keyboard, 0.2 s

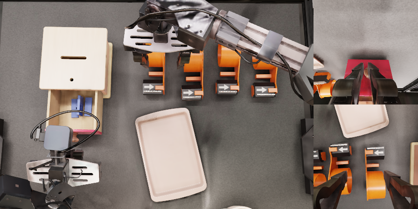R 24 696 202, 6 98 -20, -100 7 6, 62. L -180 771 9, 3 87 49, -100 2 2, 7. Camera 833, 2 99 16, 100 -2 0

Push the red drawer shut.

L> a1 w21
